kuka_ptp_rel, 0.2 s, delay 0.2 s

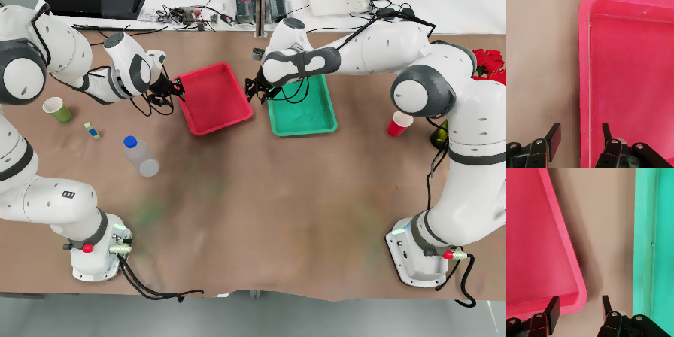R joints 29 43 16 -90 8 141 28, 515 15 87, -6 31 -95, 12 -94 -32, 50. L joints -5 12 -17 -139 -29 161 -18, 506 326 83, 13 -28 -95, 40 -87 31, 49. Camera -239 5 1034, 43 2 -90, 2 -100 -1

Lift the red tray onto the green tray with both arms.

R: PTP_REL {A1 -0.01, A2 0.00, A3 0.01, A4 -0.06, A5 0.00, A6 0.07, A7 -0.01}
R: GRIP(49.6)
L: GRIP(49.5)
